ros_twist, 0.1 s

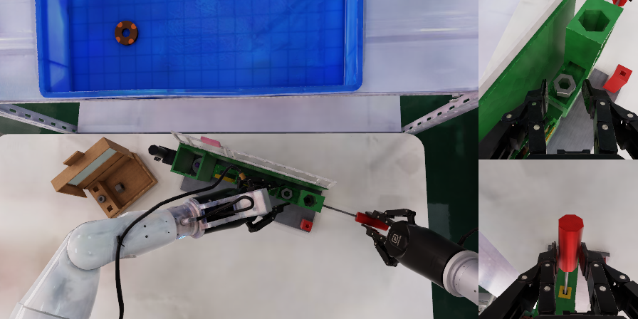R 420 -208 93, 26 35 -90, -95 26 -18, 22. L 468 -11 106, 23 -71 -67, -95 -30 -1, 37. Camera 470 4 870, 10 11 -99, 5 -99 -11

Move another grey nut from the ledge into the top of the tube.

right_twist: {linear: {x: 0.000, y: 0.000, z: 0.000}, angular: {x: 0.00, y: 0.00, z: 0.00}}
right_gripper: {position: 0.000}
left_twist: {linear: {x: -0.002, y: -0.001, z: -0.009}, angular: {x: 0.00, y: 0.00, z: 0.00}}
left_gripper: {position: 0.038}
